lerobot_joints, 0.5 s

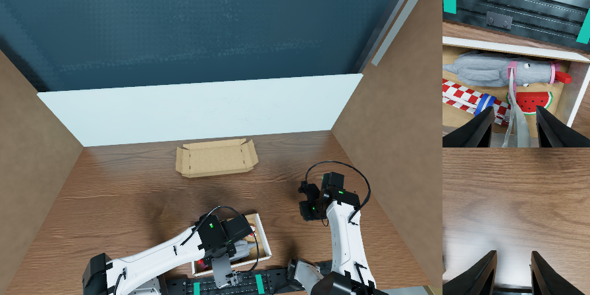R joints -26 66 55 -67 -6 -28, 199 -331 148, 23 1 -97, 2 -100 -1, 29. L joints -69 82 71 -76 1 99, 86 18 163, 1 -5 -100, -22 97 -5, 38. Camera -45 9 872, 65 -4 -76, -8 -100 -2
{"right_j1.pos": -26.3, "right_j2.pos": 66.1, "right_j3.pos": 54.8, "right_j4.pos": -67.1, "right_j5.pos": -6.3, "right_j6.pos": -27.5, "right_grip.pos": 32, "left_j1.pos": -69.2, "left_j2.pos": 81.6, "left_j3.pos": 70.7, "left_j4.pos": -75.8, "left_j5.pos": 1.4, "left_j6.pos": 98.5, "left_grip.pos": 41}

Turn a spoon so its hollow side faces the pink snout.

{"right_j1.pos": -26.3, "right_j2.pos": 66.1, "right_j3.pos": 54.8, "right_j4.pos": -67.1, "right_j5.pos": -6.3, "right_j6.pos": -27.5, "right_grip.pos": 31, "left_j1.pos": -68.9, "left_j2.pos": 81.8, "left_j3.pos": 70.6, "left_j4.pos": -75.8, "left_j5.pos": 1.6, "left_j6.pos": 99.7, "left_grip.pos": 41}
